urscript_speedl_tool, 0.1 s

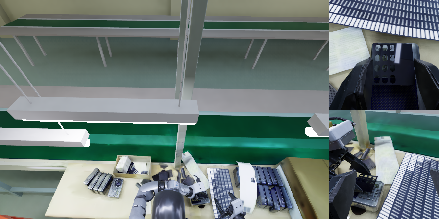R 303 916 255, -37 27 89, 92 3 38, 80. L 219 1012 294, 77 63 7, 14 -6 -99, 43. Camera 1073, 0 72 69, 100 0 0

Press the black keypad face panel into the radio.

speedl(in_tool([0.000, 0.000, 0.000, 0.00, 0.00, 0.00]), a=5) # right
rq_move(0) # right
speedl(in_tool([0.001, 0.001, 0.021, 0.00, 0.00, 0.00]), a=5) # left
rq_move(126) # left
